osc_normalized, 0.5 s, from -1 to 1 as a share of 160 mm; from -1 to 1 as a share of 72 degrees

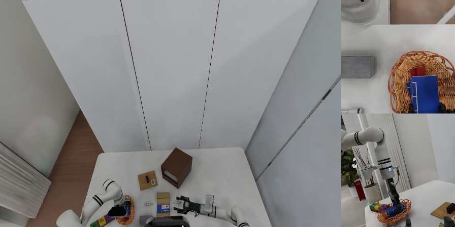R 270 -54 165, 29 95 -15, 93 -31 -20, 57. L 298 279 62, 0 0 -100, -3 100 0, 42. Camera -48 -35 1271, 69 -1 -72, -4 -100 -3

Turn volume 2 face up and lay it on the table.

[-0.196, 0.028, 0.330, 0.137, 0.217, 0.184, -0.92, -0.024, -0.161, 0.363, -0.143, -0.018, -0.095, 0.04]
